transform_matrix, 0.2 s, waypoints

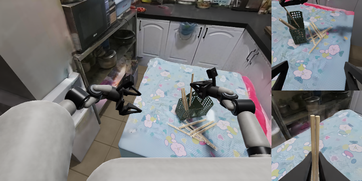R 585 -248 244, 76 57 -32, 58 -81 -8, 10. L 433 43 283, 1 -89 -45, -100 0 -1, 89. Base. Camera 64 58 730, 70 0 -71, 0 -100 0
right matrix: 0.302 0.579 0.757 0.585 0.122 -0.811 0.572 -0.248 0.946 -0.080 -0.315 0.244; gripper: 0.010
left matrix: -0.004 -1.000 0.005 0.433 -0.450 -0.003 -0.893 0.043 0.893 -0.006 -0.450 0.283; gripper: 0.089
base: 0.000 0.000 0.000

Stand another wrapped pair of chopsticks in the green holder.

right matrix: 0.301 0.574 0.761 0.580 0.119 -0.815 0.567 -0.250 0.946 -0.080 -0.314 0.220; gripper: 0.004
